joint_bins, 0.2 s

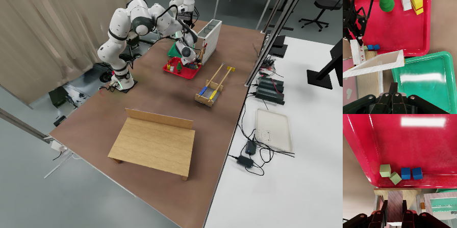R joints 7 38 37 -114 74 161 53, 460 -6 94, -2 76 -65, -100 -3 0, 25. L joints -16 0 -40 -119 1 119 36, 315 79 284, 1 0 -100, -100 4 -1, 0. Camera 846 -1158 864, -30 51 -81, 87 48 -2

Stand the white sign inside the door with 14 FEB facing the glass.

129 129 128 129 127 129 129 1 128 128 128 128 128 128 128 0
